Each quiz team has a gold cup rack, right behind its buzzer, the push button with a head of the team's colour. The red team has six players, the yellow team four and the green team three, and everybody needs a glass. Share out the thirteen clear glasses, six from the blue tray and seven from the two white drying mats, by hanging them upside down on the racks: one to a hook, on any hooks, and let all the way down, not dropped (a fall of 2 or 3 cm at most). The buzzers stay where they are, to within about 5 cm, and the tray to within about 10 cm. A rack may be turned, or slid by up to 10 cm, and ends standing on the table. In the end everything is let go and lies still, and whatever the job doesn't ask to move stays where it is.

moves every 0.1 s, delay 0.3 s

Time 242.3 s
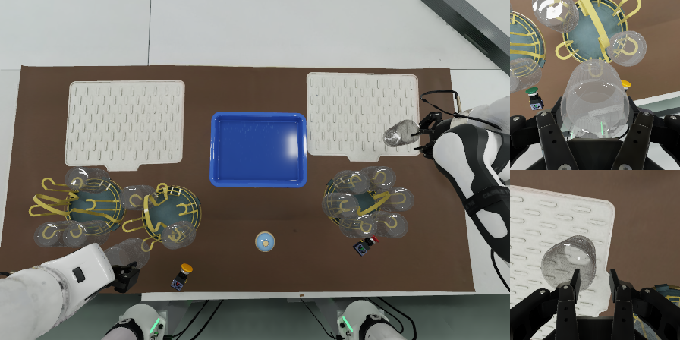C584 R625686290500600507514507401039e606586172 L427644207500600499598500478068e401587091

hold
hold
hold
hold
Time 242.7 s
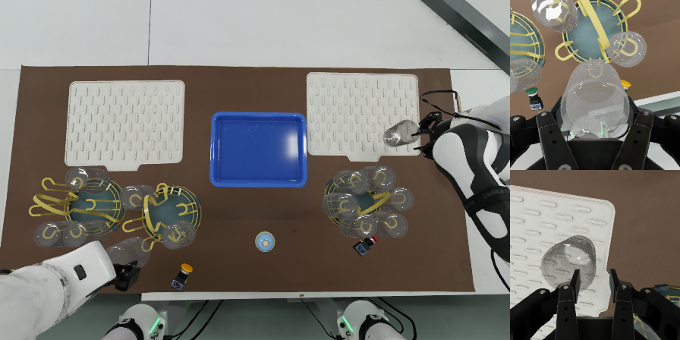C584 R625686290500600507514507401039e606586172 L427644207500600498597499478068e402586092

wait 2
R499505500 L500505499
R499510500 L500510499
R499520500 L500520498
R499530500 L499529498
R499536500 L500537499
R498538499 L501540499
R497531499 L501539499
R497524499 L502537498
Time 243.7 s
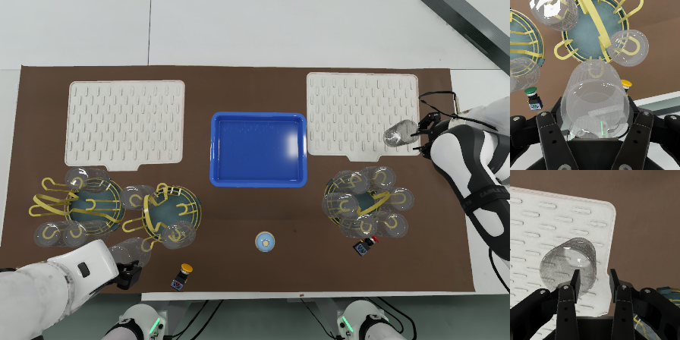C584 R625689290500600508513507401039e606587173 L426647207500600497598500478068e402586092

R496515499 L503537498
R496509499 L503537498
R496507499 L504539497
R496506499 L504541497501500498490
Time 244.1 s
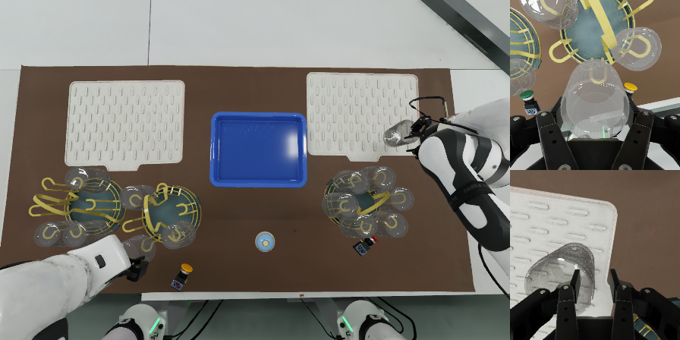C584 R625697290501600507514507401039e606588176 L426657207499600497597500478068e402586092

R496506499 L505543496
R497506499 L506544496
R497505499500500502461 L507541496
R498503500500500502461 L507538495501499497490
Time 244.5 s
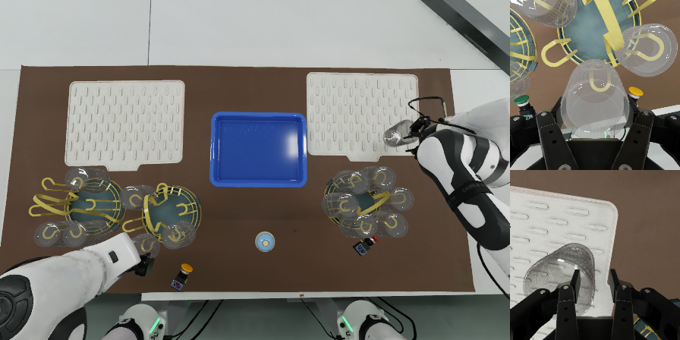C584 R625697290501600507514507401039e606588176 L425667207498600497597502477068e402586092

R498501500500500502461 L507531495501499497490
R499500501500500501476 L507525496501499496490
R500500500500499501492 L507517496501498496514
R500500500500499500492 L507512497501498496512
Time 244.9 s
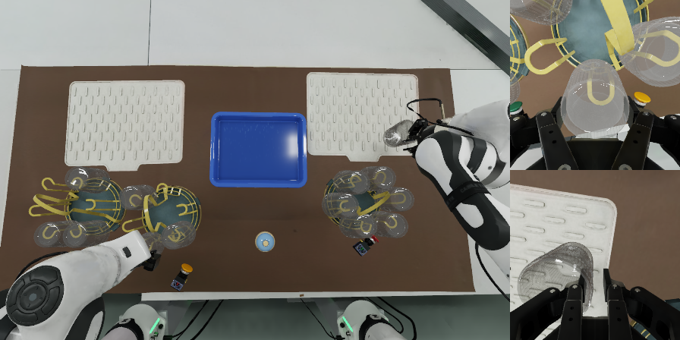C584 R625699290500600507513507401016e606588176 L425677206497600497597503476068e402585094

R500500500500499500492 L507509497501498496512
L507508497501498496508
L507508496501498496500
L507508496501498496500
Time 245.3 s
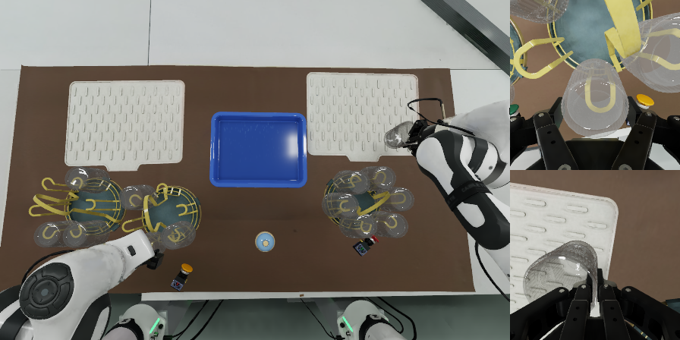C584 R625699290500600507513507401008e606588176 L425680206496600497597503476076e402585095

L505508496501499497500
L503506496
L501503496
L501500497
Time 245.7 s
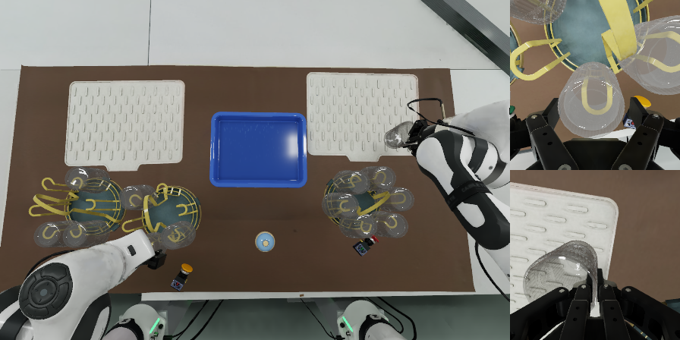C584 R625699290500600507514507401008e606588176 L426681206498600497597501477080e402585095

L500498498
R500498500 L500498499
R500497500 L499498499
R500491500 L499496499
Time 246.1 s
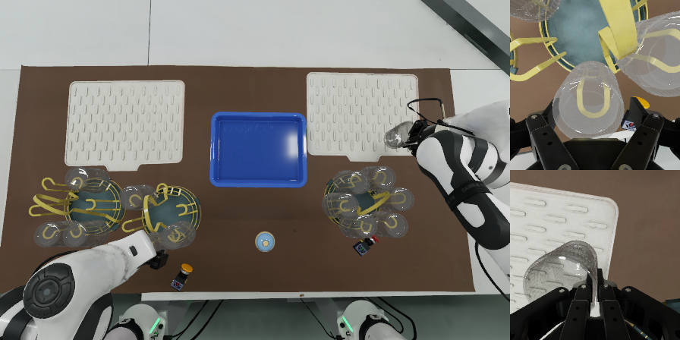C584 R625699290499600507514507401008e606588176 L427683206500600497597500477080e402585095

R500486500 L499495499
R495476499500500503492 L499488499
R491465498500500506492 L499482499
R479452496499500512492 L499472498
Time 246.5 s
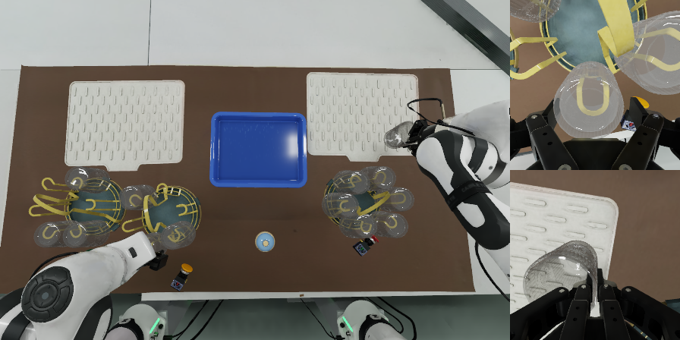C584 R625699290499600507514507401008e606588176 L427682205500600498597500477080e402586093

R470442494499500517492 L499463498
R461436492500500521492 L499455500
R455435490500500522492 L498451501
R451439488500500523492 L501452505497499497500
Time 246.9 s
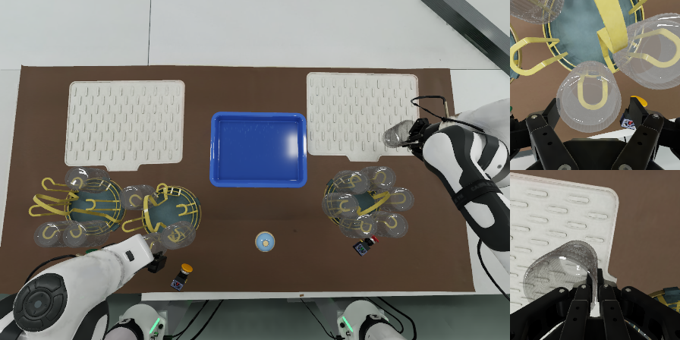C584 R621694289492599506513507401008e606587174 L427678205500600500597500477080e401587091

R448444487500500523492 L504454508497499494500
R450452488500499522492 L513461513498499489508
R454459488499499520492 L521467517498500485508
R464467490499499516492 L521475517497501486507
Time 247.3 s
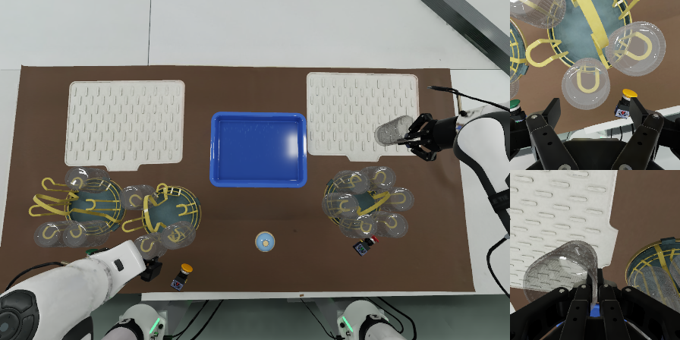C584 R606678287469595506510510401008e606585169 L429666205501600501597499477080e401588088

R466470490499500516492 L527481521497501485500
R465471490500500516492 L533485526497502484500
R466472489500499516492 L535488530497502484500
R465472487500499516492 L537492534497502483500
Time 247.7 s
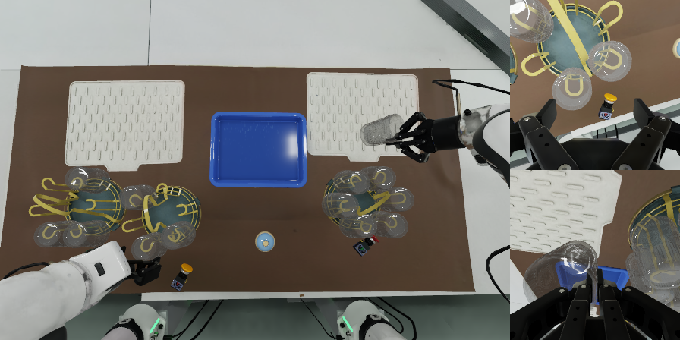C584 R594670285452588505509510401008e606583167 L434657208513599503596488477087e400588088

R464472485499499517492 L539494537497501482500
R465473484499500516492 L537496537497501483500
R465473482499500516492 L538497537497501483500
R464473482500500517492 L539496537498502483500
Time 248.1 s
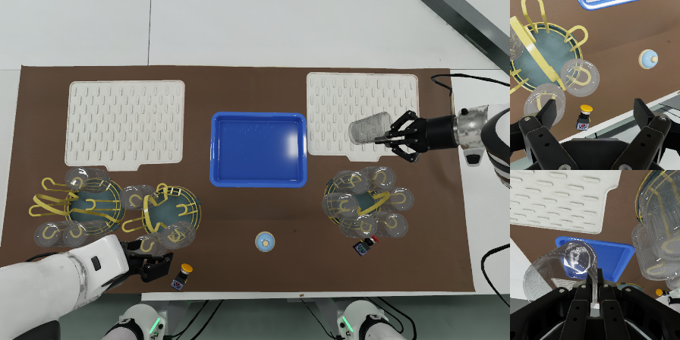C584 R581664284437578504507511401008e606583166 L446652213532594505592470475087e397586093

R465473481500499516492 L538497536498502484500
R464473481500499517492 L538497537498502484500
R463472481500499517492 L540497538499502483500
R465473481500500517492 L538498538499502484500
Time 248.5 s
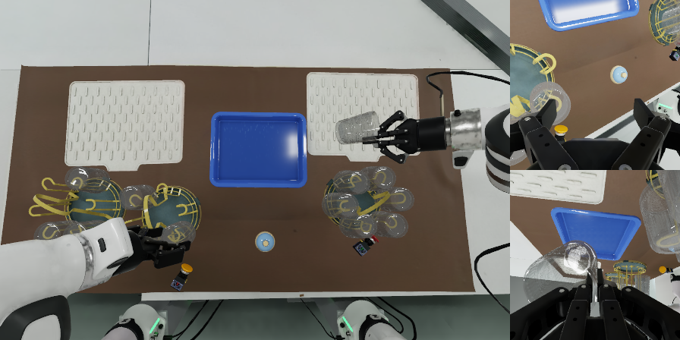C584 R570659282425566504505511401008e606583166 L458650220550587505584453473087e396583101

R464473481499500517492 L539499539499502484500
R463472480499499517492 L540499540499501484500
R464473481500499516492 L539500539499501484500
R463472481500499517492 L540500540499502484500
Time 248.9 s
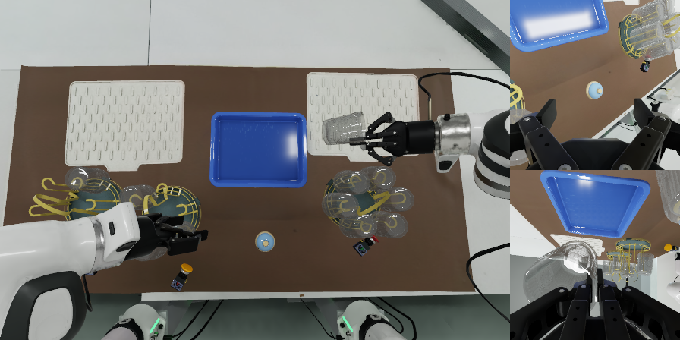C584 R561655280416555503503511401008e605583165 L468648226563578506576441471087e395581108

R462472481500499517492 L541501541499502483500
R464473481500499516492 L540501541500502484500
R464473481500499517492 L541502542500501484500
R464473481500499517492 L542503543500501484500
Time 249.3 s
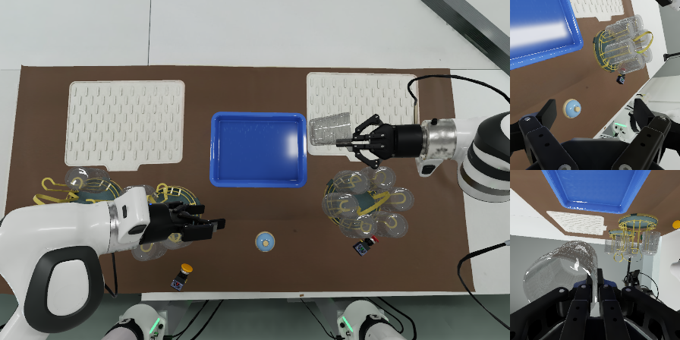C584 R549650278408538503501510401008e604582164 L481645234578563507562427470087e396579119

R466474481500499517492 L541503541500501485500
R469475482500499516492 L542504542500501485500
R472476483500498516492 L543504543501502484500
R475478484500498514492 L542504541501502485500
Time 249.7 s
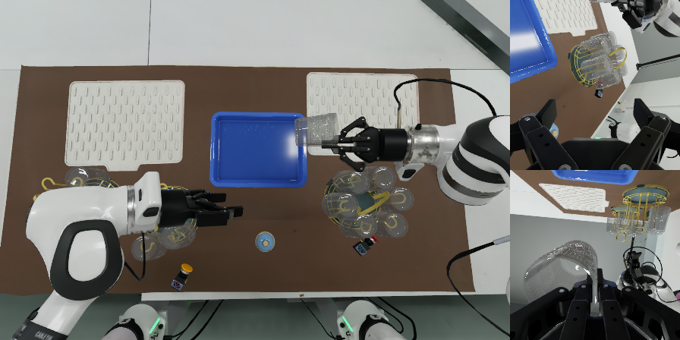C584 R539645276403524503499510400008e603582164 L491643240587549507548419468087e399578128

R480480486500498512492 L543504541501503483500
R484483489500498510492 L544503541500503482500
R488485490500498508492 L539504538500503484500
R492487492501498506492 L538506539501503483500
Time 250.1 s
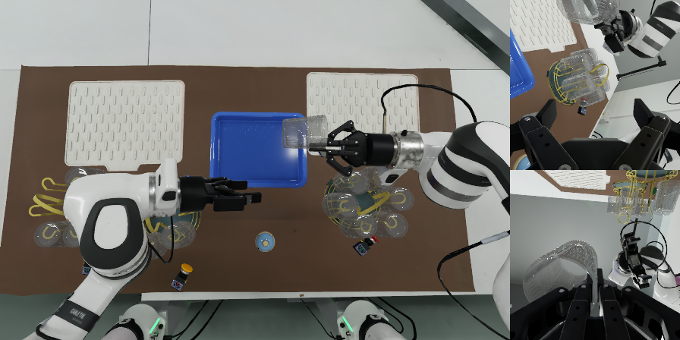C584 R530641273400508503497509400008e602582164 L504641249595532508532412466087e404579140

R494489493501498505492 L538505540501503481500
R495490493501498504492 L533504540501503484500
R495490493500498504492 L527506539501502487500
R496490493500498503492 L518505539501502492500
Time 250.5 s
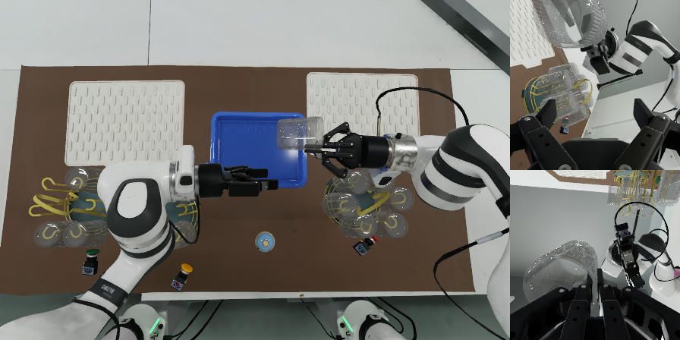C584 R528639272400503504497508400008e602582164 L514639256599514507515408464087e409582151

R496490493500498503492 L510503539500502496500
R496492495 L505503531
R498494496 L502503530
R499496498 L501505528
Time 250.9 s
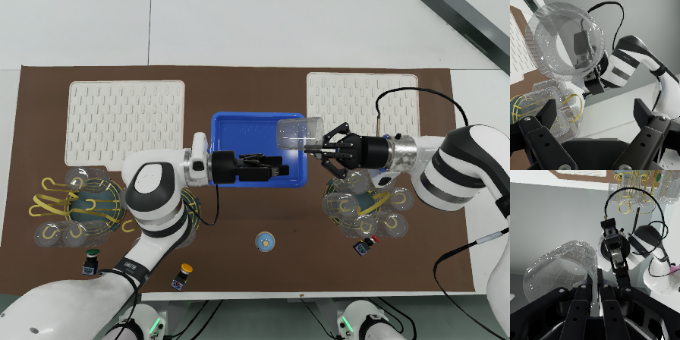C584 R527639271400502503497509400008e602582164 L520638264600502507504407463087e413586160

R501497499 L501507527498502499500
R502498499 L501510524497503500500
R501499498 L500511524498503500500
R500500497 L499510525498503500500
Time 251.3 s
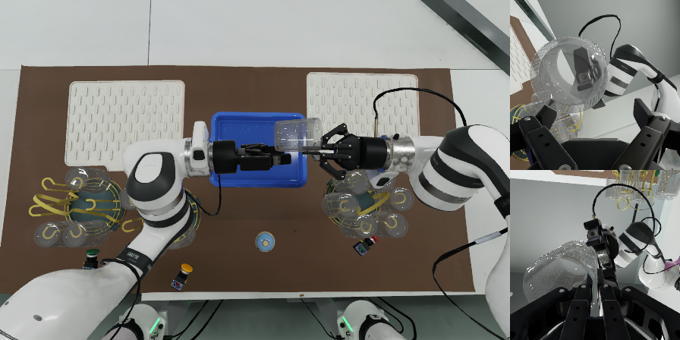C584 R526637271400500502498508400008e602582164 L521635269600500508503408461087e414588163

R499500497 L498509525498503501500
R499502496 L498509525498502501500
R499503496 L498509524498502501500
R500504497 L499510522498503501500
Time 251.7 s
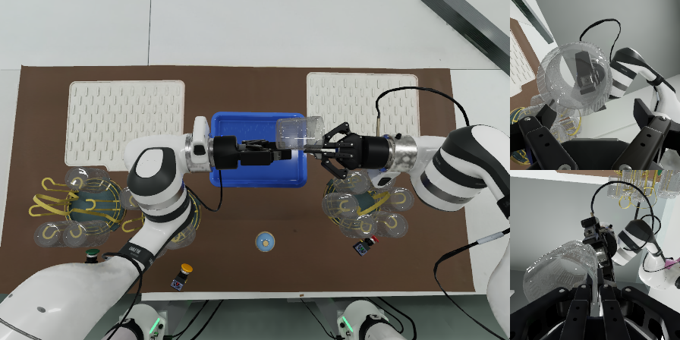C584 R527636271400499503497509400008e602582164 L521634271600499507502408461087e414589165

R501504498 L500510520498503502500
R501504498 L500510518498503502500
R501504498 L500510516498503502500
R501504498 L499510515498503502500
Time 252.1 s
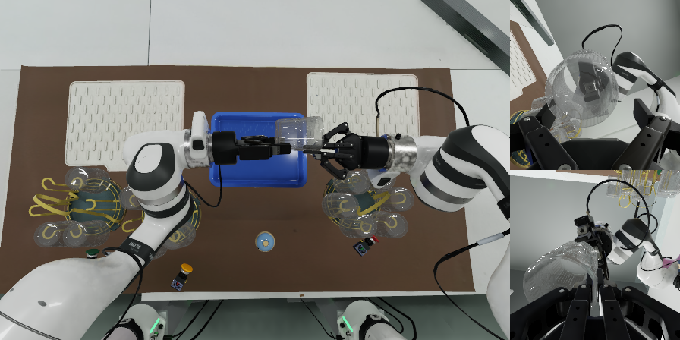C584 R526636271400499502498509400008e602582163 L520634274600498508502408461088e414589166

R501504498 L499509515498503502500
R501503498 L499509515499503501500
L500508514499503501500
R501498502 L501507509
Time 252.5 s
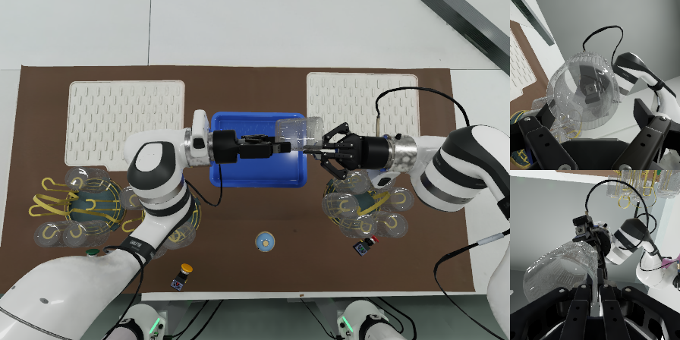C584 R527636271400499502498509400008e602582163 L521634274600498508502408462088e415590167

R501496503 L502505506
R501494504 L502503501
R501494504 L502501498
R501495504 L501499496
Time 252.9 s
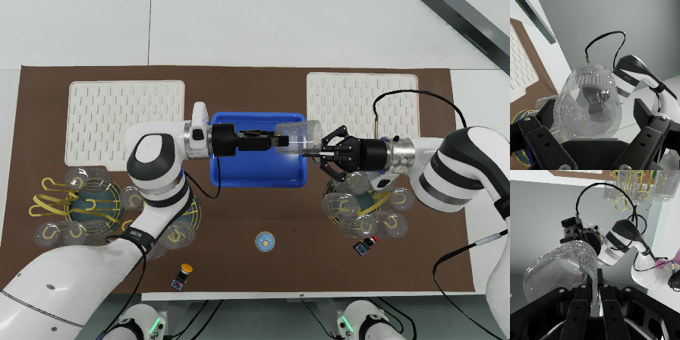C584 R527638269400501501499508400008e602582163 L520636278600500506502407463088e415592170

R500496504 L500499496
R500498504 L500499496
R500499504 L500499496
R500499504 L500499496
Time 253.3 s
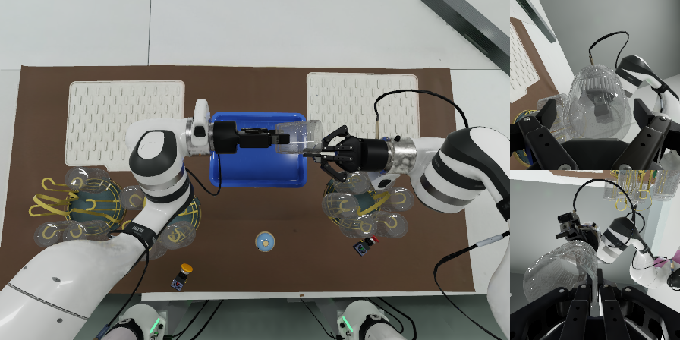C584 R527637269400501501499509400008e602582163 L520637279600500505502407463088e416593172

R500499504 L500499496
R500499504 L499499497
R500499504 L498499497
R500499504 L498500498
R499499503 L498501498
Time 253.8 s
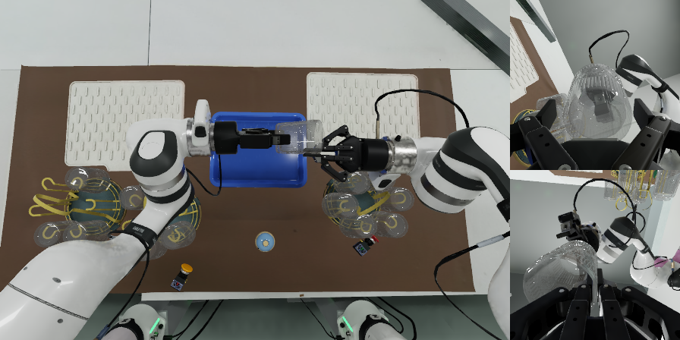C584 R527637269400501501499509400008e602582163 L521636279600500505501407463088e416593172

R499500502 L498502498
R499501502 L499502499
R499501501 L499502500
R499501501
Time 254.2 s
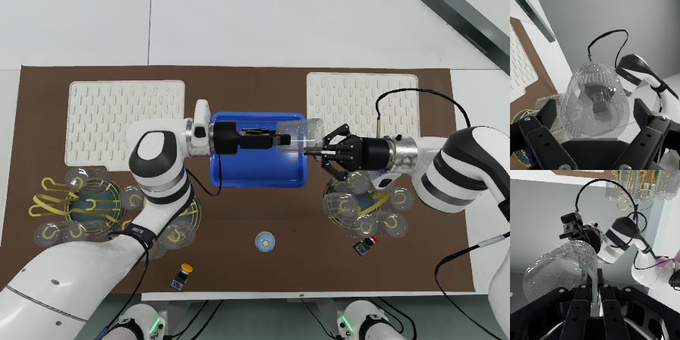C584 R527637270400501502498509400008e602582163 L521636278600500505501407463088e416593171

R499501501
R499502501
R499502501 L500500501501499500460
L500500501501499500460
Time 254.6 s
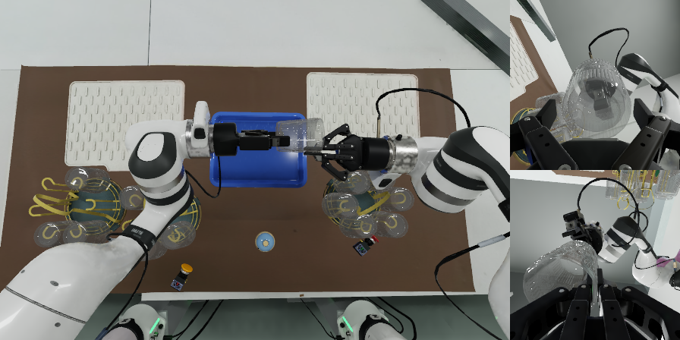C584 R527636270400500502498509400008e602582163 L520636278600500505501407463088e416592171

L500500501501500500460
L500500500501500500460
L501500500501500500460
L501500500501500500460
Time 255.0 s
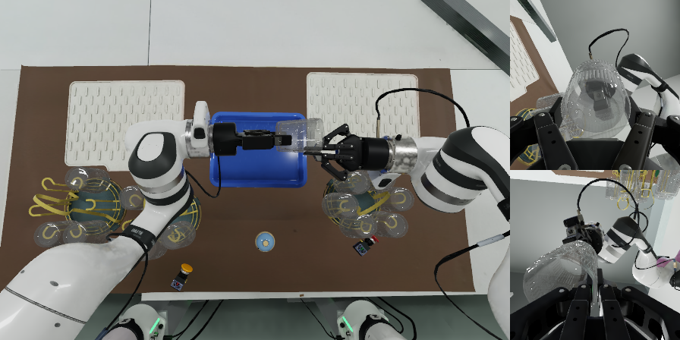C584 R527637270400500502498508400008e602582163 L520636278600500505502407463071e416592171

R500499500501500500532 L501500500501500500460
R500499500500500500532
R503500500500500500532 L499500499
R507501499500500500522 L497499500
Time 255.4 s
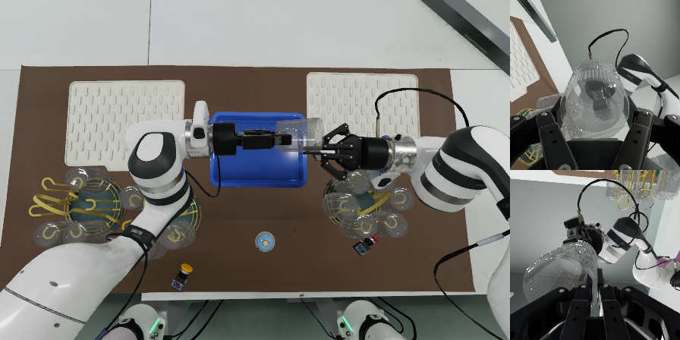C584 R527637270400500502498508400008e602582163 L520636278600500505502407463068e416592171

R515503499500500500510 L492497500
R521504498 L488495500
R531500503 L483495499501501501490
R538498509 L479494496502502503490
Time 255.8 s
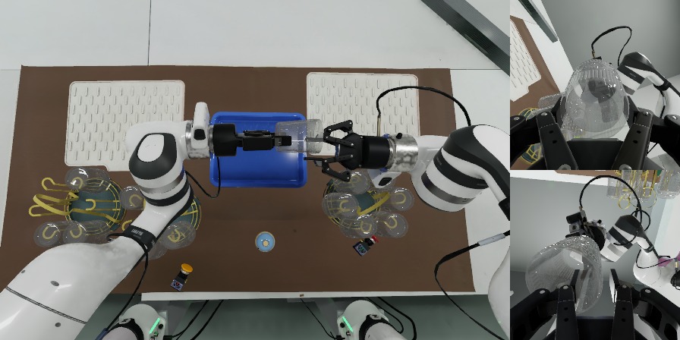C584 R527636271400500503497509400040e602582163 L520638278600501505503407463068e416592171

R539498511 L480493495502503503490
R540498514499497498500 L475493490504505507490
R539498516498496497500 L471493486505507511490
R532500512498496497500 L473493486504507510490
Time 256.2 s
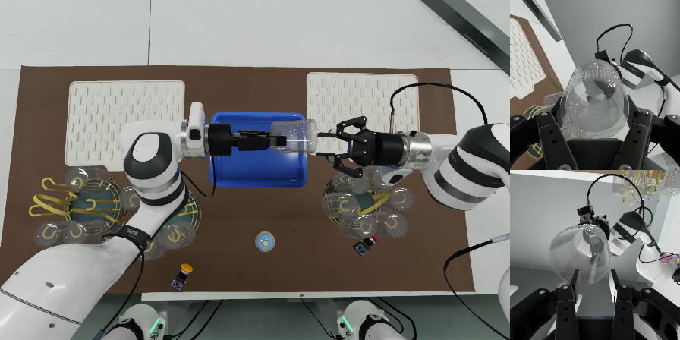C584 R535633274400498505495510401040e604582164 L517639278600504505506408461068e414592170

R523504506498496496500 L467491482505508512490
R515508499498496496500 L462493477506510515490
R508510494498496496540 L458495473507511518490
R505510492499496496540 L456494471507510519490
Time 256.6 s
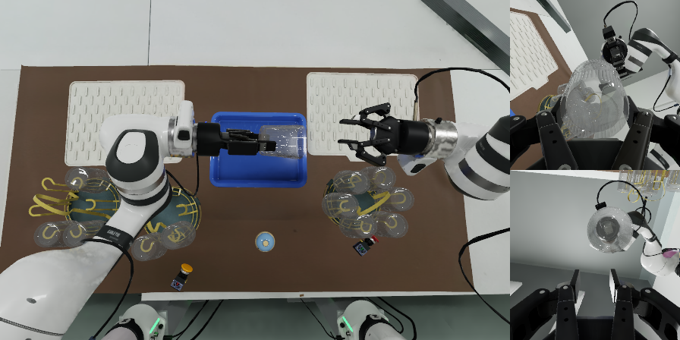C584 R545630281400497506494510401040e606584168 L510639275599516501515413454068e412589167

R504509491499496496540 L457494470507510520490
R504509491499496497535 L458495469507510520490
R504509491498496497522 L459496469507510520490
R504510492498496497510 L458497470507509520490
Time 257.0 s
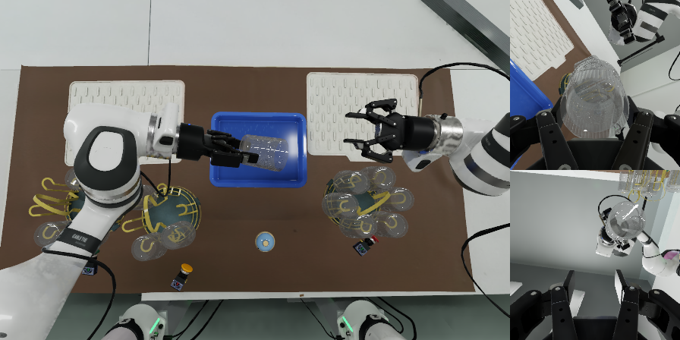C584 R547630282400497505494510401059e607585170 L499640269593537493527423443068e409586161

R504508494499497497500 L458498470507509521490
R502505497 L458498470507509521490
R500502498 L458498470507509521490
L458498470507509521490
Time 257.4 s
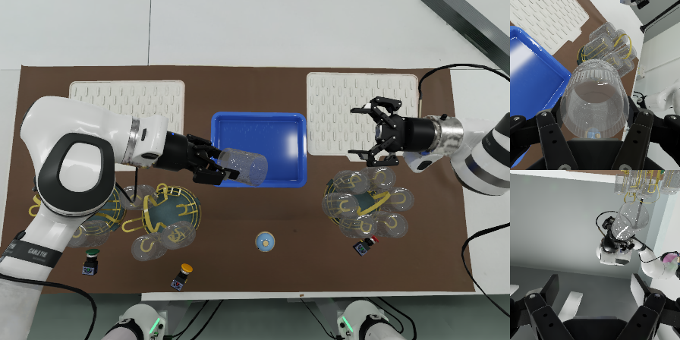C584 R548631281400498503497509400087e607585170 L487641260580559489536438431068e406582153

R498500499 L459498469508508521490
R498500500 L461498468508508521490
L462499467508508521490
L463499468508508521490
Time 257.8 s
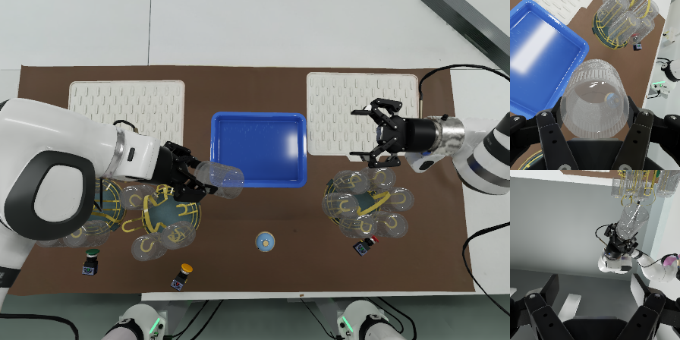C584 R549632280400500502498509400087e607585170 L476642254565575488540453422068e403580146

L473499475505505515490
L475498478505504514490
L476500481504503513490
L477500482504503513490
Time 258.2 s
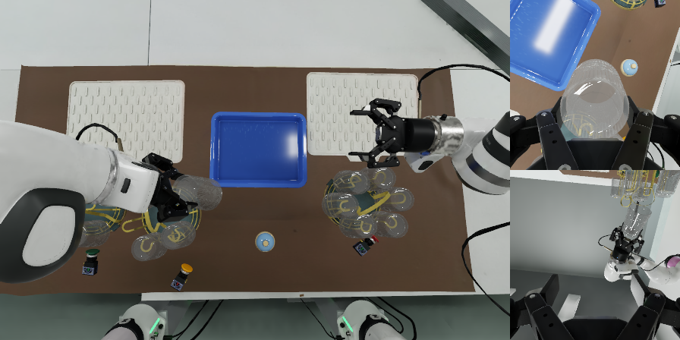C584 R548632280400500501499509400087e607585170 L463642245542590492540474412068e400579136

L483499485502502509490
L485498487502501509490
L485498488502501509490
L486498489502501509490
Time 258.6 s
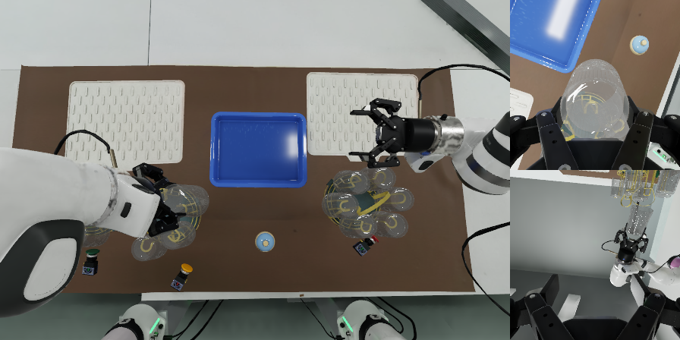C584 R548632280400500501499509400087e607585170 L457643241531595496537484409068e399578130

L487498489502501508490
L487497490502500507490
L487497490502500507490
L487497490502500507490
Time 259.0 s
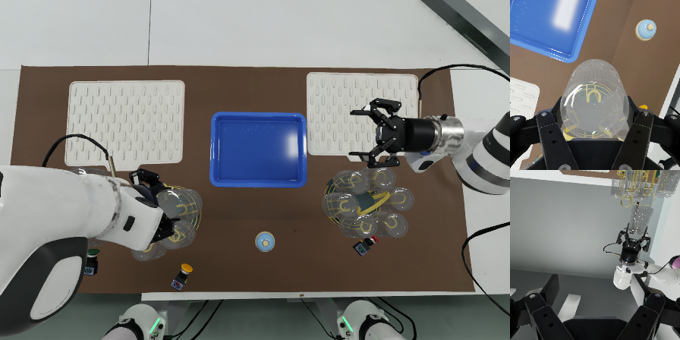C584 R548632280400500501499509400087e607585170 L454643238521598499534491406068e398578127

L489497492501499506490
L492497494500498504490
L494497495499498502490
L494497496499497501490
